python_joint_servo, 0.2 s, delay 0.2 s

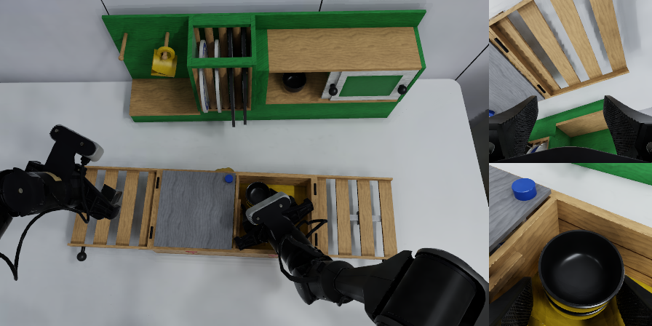R joints 48 119 -38 30 -46 -12, 330 -39 35, 75 36 -56, 44 -90 1, 61. L joints -4 89 -56 -15 42 37, 340 247 161, 32 -19 -93, 51 86 0, 70. Camera 137 -3 799, 35 -1 -94, -5 -100 0
right.servo_j([0.841, 2.072, -0.657, 0.518, -0.805, -0.205])
right.gripper.move(0.061)
left.servo_j([-0.076, 1.553, -0.979, -0.267, 0.733, 0.638])
left.gripper.move(0.070)

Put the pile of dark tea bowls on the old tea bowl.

right.servo_j([0.826, 2.074, -0.670, 0.497, -0.796, -0.196])
right.gripper.move(0.045)
